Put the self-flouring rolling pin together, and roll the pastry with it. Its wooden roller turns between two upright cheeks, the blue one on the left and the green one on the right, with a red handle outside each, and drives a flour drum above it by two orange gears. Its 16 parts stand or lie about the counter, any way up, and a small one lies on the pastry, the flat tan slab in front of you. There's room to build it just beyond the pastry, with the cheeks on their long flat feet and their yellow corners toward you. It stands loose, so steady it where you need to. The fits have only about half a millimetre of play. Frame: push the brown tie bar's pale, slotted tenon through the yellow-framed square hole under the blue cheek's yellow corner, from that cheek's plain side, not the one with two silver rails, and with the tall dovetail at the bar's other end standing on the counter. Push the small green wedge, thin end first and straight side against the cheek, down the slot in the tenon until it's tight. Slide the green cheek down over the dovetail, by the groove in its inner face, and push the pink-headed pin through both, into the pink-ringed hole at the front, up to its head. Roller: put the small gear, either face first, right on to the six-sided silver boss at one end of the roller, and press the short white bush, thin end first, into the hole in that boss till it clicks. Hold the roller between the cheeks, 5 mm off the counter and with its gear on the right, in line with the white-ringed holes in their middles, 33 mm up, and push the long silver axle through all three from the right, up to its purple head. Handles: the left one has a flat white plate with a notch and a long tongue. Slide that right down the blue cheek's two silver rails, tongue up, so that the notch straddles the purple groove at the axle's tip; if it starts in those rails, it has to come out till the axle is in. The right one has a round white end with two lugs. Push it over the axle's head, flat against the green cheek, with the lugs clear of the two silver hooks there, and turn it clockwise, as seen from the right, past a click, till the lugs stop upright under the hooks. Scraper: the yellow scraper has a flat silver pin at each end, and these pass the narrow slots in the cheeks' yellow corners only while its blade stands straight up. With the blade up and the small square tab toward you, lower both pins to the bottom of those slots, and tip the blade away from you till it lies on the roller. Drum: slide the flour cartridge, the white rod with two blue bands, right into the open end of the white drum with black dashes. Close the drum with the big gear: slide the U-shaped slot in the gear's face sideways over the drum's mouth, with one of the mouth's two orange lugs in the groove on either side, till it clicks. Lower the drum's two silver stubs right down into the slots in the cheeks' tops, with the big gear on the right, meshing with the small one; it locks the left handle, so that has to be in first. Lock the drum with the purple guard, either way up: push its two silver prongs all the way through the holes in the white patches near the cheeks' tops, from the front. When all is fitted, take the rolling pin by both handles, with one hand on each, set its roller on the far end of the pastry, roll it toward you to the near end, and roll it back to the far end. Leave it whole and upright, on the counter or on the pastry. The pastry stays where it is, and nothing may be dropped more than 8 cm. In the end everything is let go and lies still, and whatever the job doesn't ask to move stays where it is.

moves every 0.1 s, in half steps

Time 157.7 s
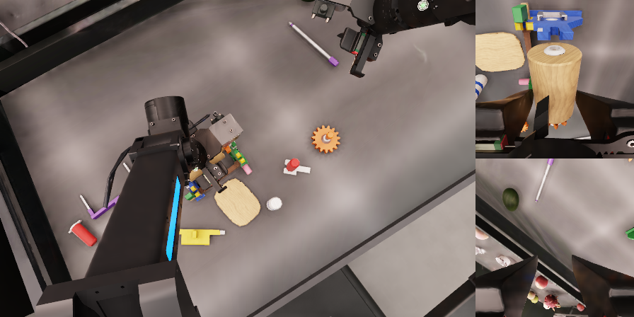C579 R545610325478587543465534413041 L483660281517596522440493580056

L496502499
L496502499
hold
hold
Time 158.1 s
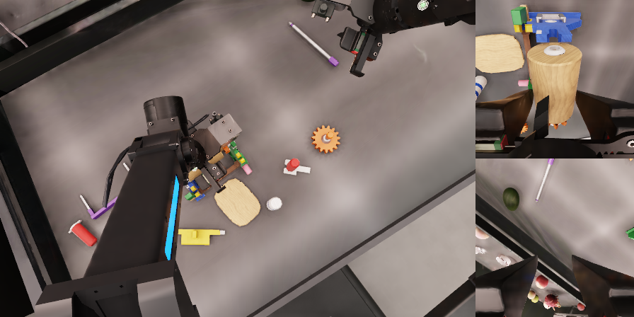C579 R545610326478587544465535413041 L482660281516596521440492580056

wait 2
L502500501
L502502501504502498490
L502504501
L503506502
L504506505
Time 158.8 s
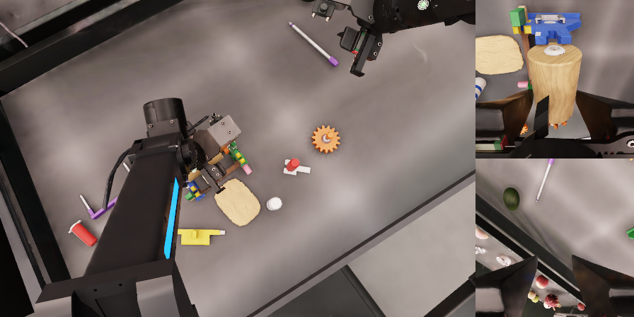C579 R545610326478587544465535413041 L482661281516596522441492580056

L503510502
L503508502
L504504505
L504504505
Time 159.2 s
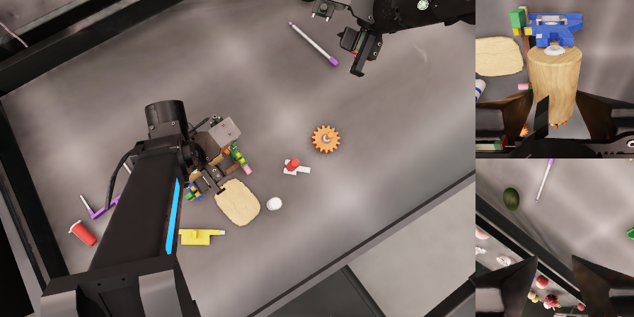C579 R545610326478587544465535413041 L482662281516596522441492580056

L504506505
L503506502
L503506502
L503508502
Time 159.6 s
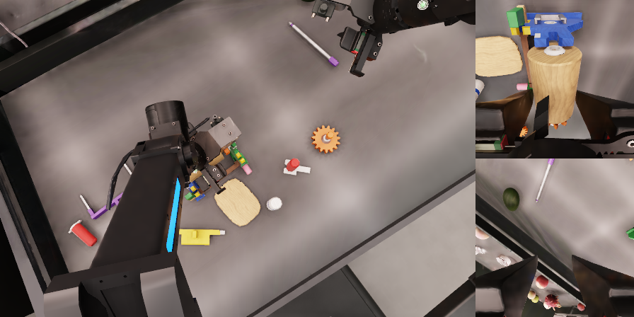C579 R545610326478587543465535413041 L482663281517596522441492580056

L502510501
L500512500
L500514500
L499510502
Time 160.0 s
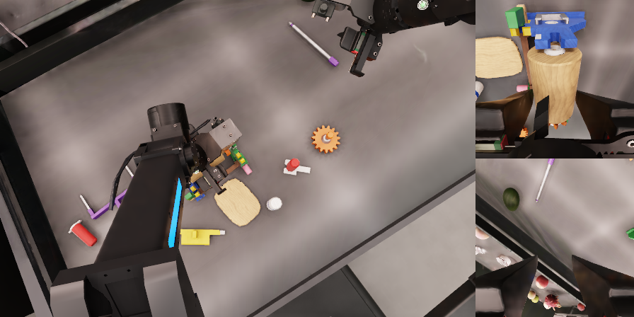C579 R545610326478587543465535413041 L482665281517596522441492580056

L499506502
hold
hold
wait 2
L499514502
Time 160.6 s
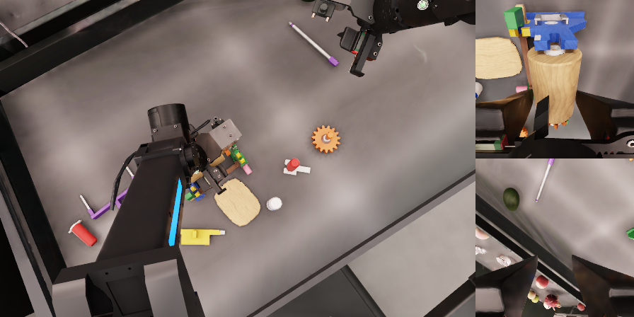C579 R545610326478587543465535413041 L482666281517596523441492580056

L499526502
L500544500
L500554500
L501556498
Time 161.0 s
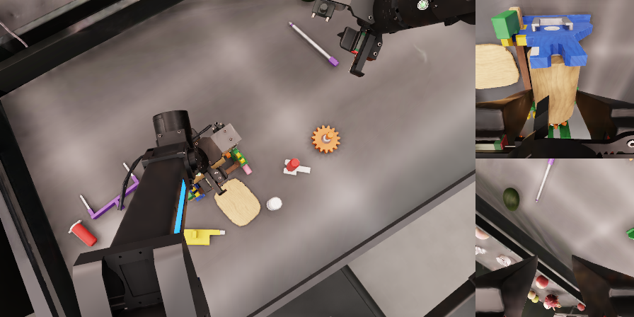C579 R545610326478587543465535413041 L482674281517596523441492580056

L502552501
L500536503
L499522502
L499510504
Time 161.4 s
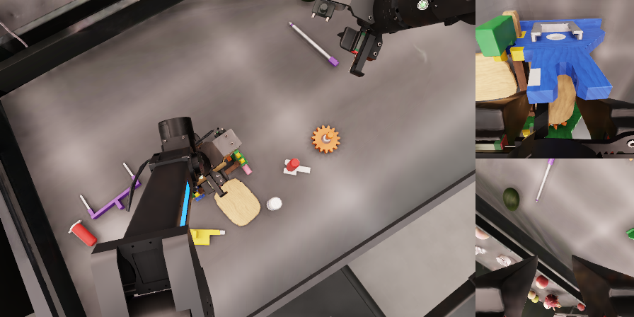C579 R545610326478587543465535413041 L482682281518596522441492580056

L500508503
L500504500
hold
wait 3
R500506503495510506500
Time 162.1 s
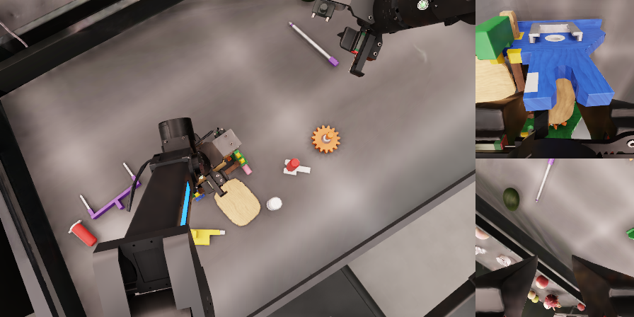C579 R545610326478587543464534413041 L482683281517596523441492580056

R500512507493520512500
R503526517488540523500
R501534526482556531500
R503542532479570539494
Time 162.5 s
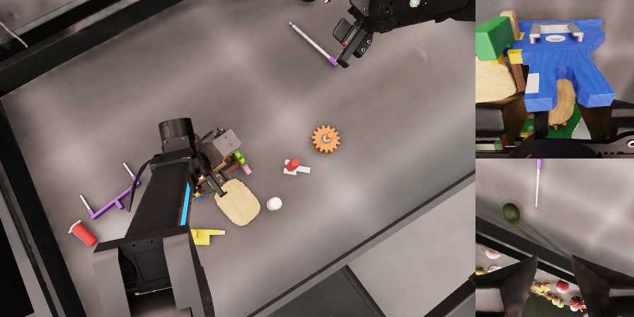C579 R546615329478588542443523422041 L482683281517596523441492580056

R505546534476576542494
R505548534475578544494
R508550533475578544500
R509550532476580542500
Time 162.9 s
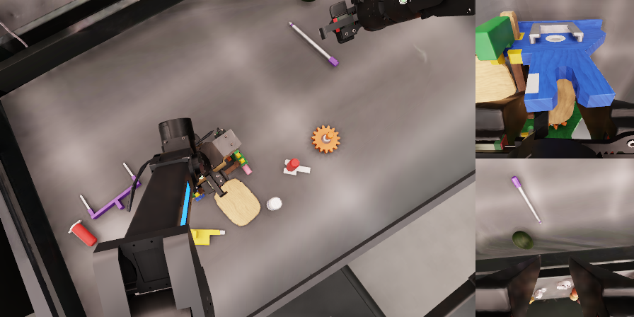C579 R548626336476588540407491464033 L482683281517596523441492580056

R510552530475580541500
R511554528475580541500
R514554528475580541500
R518556526475580541500
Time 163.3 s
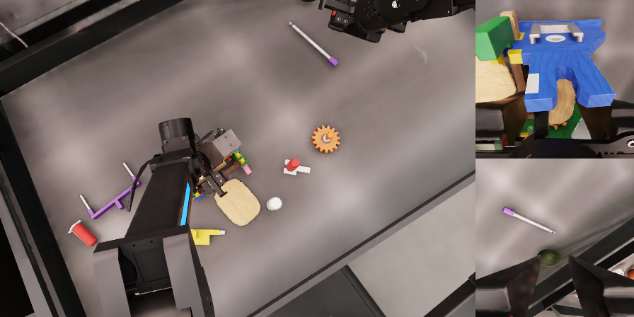C579 R550637341474588539408465517033 L482683281517596523441492580056

R518556523476580539500
R520560520474580538500
R520560520473580537500
R524562518471580539500
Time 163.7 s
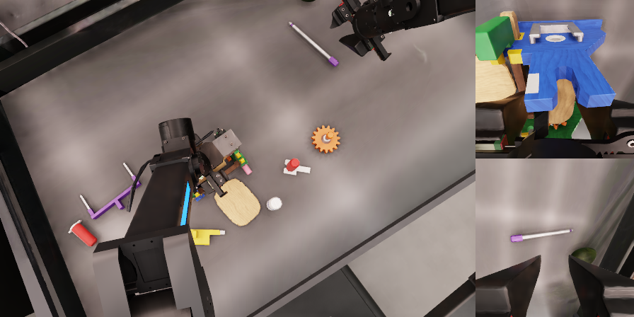C579 R553647345472588538434454559033 L482683281517596523441492580056

R527562515471580539500
R527564510473580537500
R527564507471580536500
R528566506470580537500
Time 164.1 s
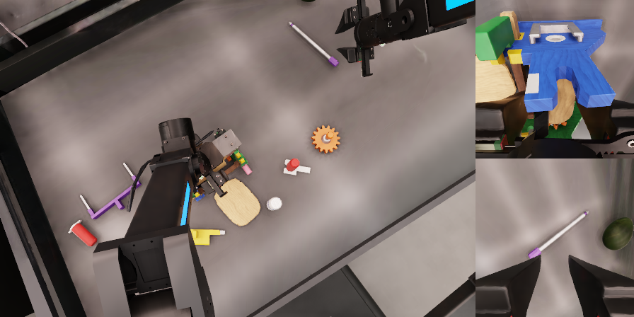C579 R558660348470588537491459591033 L482683281517596523441492580056

R529566504470580537500
R531568498468580536500
R531568495468580536500
R529564491469576535500
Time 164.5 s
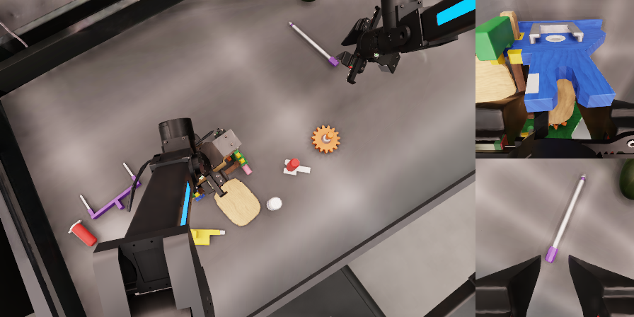C579 R564673349468588536545480587033 L482683281517596523441492580056

R527560490471572533500
R520546490477554525500
R514534491483538517500
R506518492490520507500
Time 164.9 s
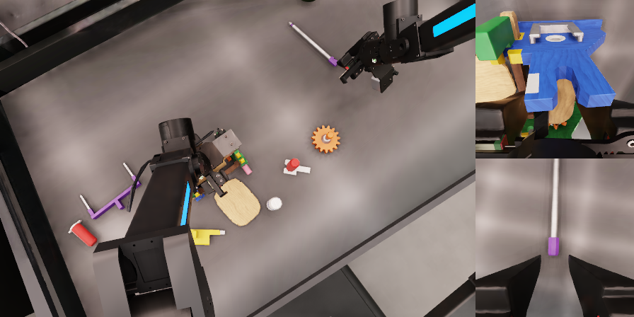C579 R567680349467587536572498570033 L482683281517596523441492580056

R502510491495508504500
R502506491
R501508488
R502510487
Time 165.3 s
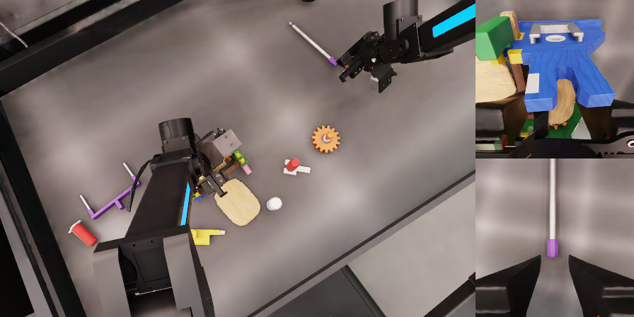C579 R567680349467587537573499568033 L482683281517596523441492580056

R502510487
R504508488
R502504491
R501502496
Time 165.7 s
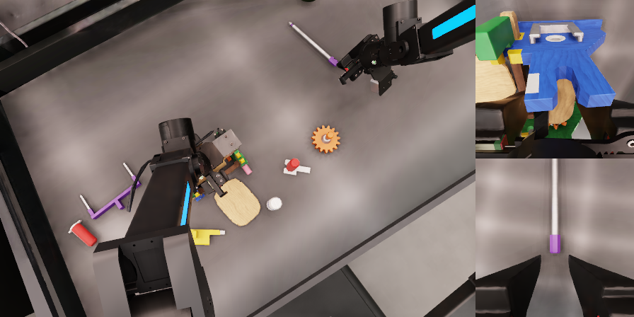C579 R567681348467587535573500568033 L482683281517596523441492580056

hold
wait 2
R496506502
R492512507
R487522510
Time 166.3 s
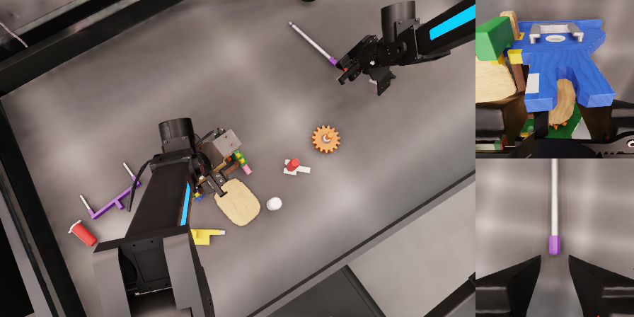C579 R567682349467587535573500568033 L482683281517596523441492580056

R486528512
R488528509
R491526508
R494516508
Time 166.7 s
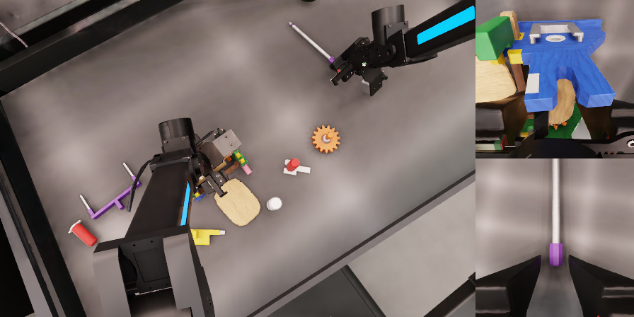C579 R565687350467587535573501568033 L482683281517596523441492580056

R496510505
R498504503
hold
hold
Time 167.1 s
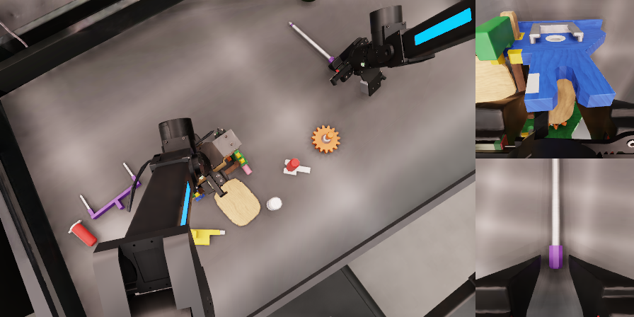C579 R564688351467588535573500568033 L482683281517596523441492580056

hold
hold
hold
R500502500500500497468
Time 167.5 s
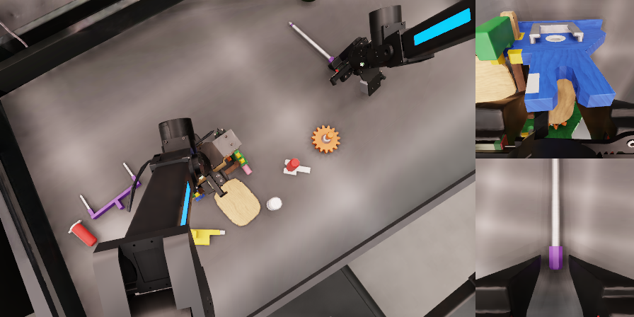C579 R564688351467588535573500568026 L482683281517596523441492580056

R500500500501500498468
R500500497500498500483
R500502497500498500486
R500500497500498500486
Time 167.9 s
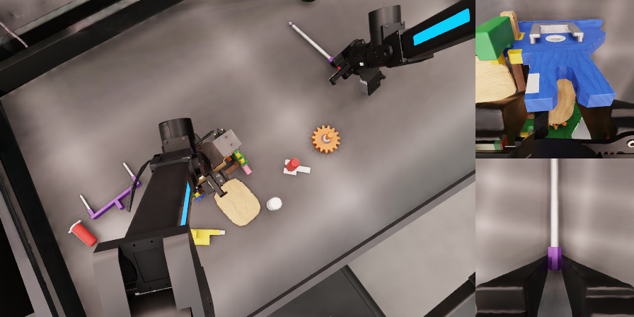C579 R564688351468587536573499568015 L482683281517596523441492580056

R500500500500500500486
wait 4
R500492500
R501484498
R495468496500492500490
R487454500503486500490
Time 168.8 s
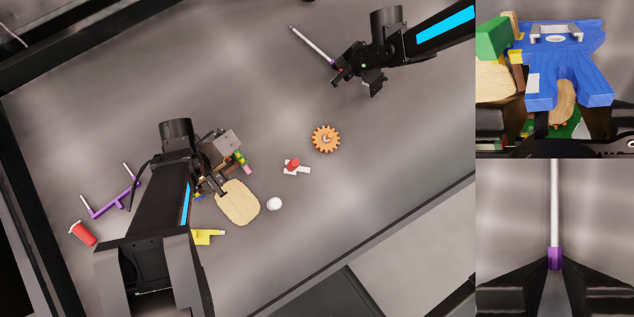C579 R564687349468589533573501569015 L482683281517596523441492580056

R470458493505466496490
R455470480508448493490
R441488459509428492490
R434498449510416493490
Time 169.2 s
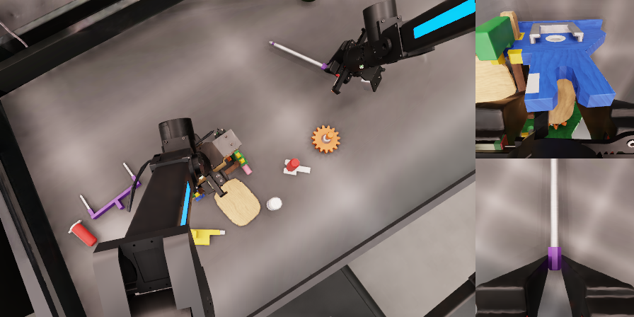C579 R556683342461589522543496590015 L482683281517596523441492580056

R432498447515410496490
R435500447517410500490
R440502440518410503490
R442500437518410506490
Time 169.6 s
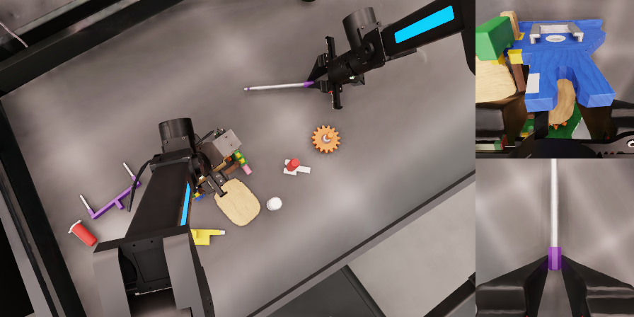C579 R544683331452588505487487598015 L482683281517596523441492580056

R444496438520414510490
R445494440519420511490
R450494450514440511490
R454492461513458510490
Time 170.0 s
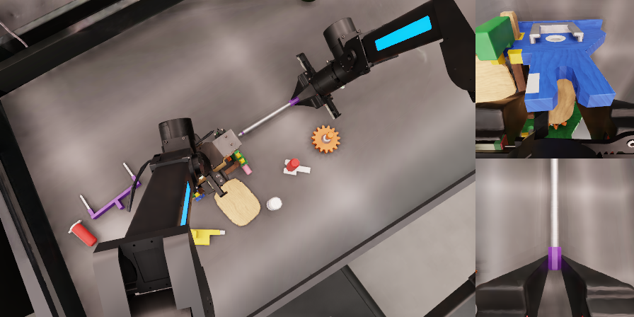C579 R536683320448585491449477583015 L482683281517596523441492580056

R468494476508480506490
R478496489503494502490
R485492507
R492490511
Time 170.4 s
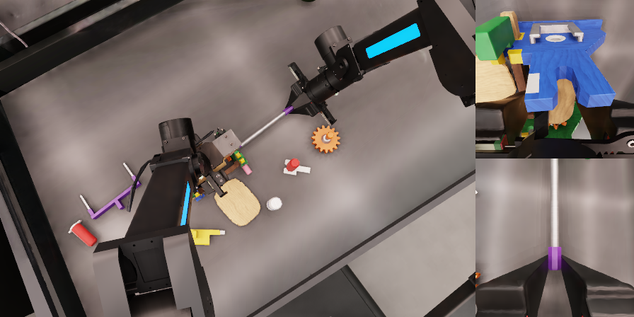C579 R532684315448584487442476578015 L482683281517596523441492580056

R495490514
R495490514
R495490514
R495490514
R494492511
R497494508
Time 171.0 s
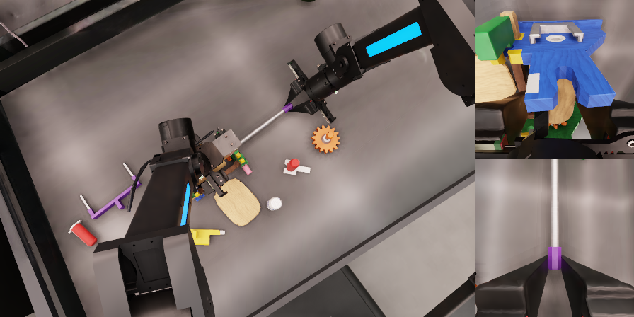C579 R531683316447584488442475578015 L482683281517596523441492580056

R499498504
hold
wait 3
R498498499
R496498499502502501490
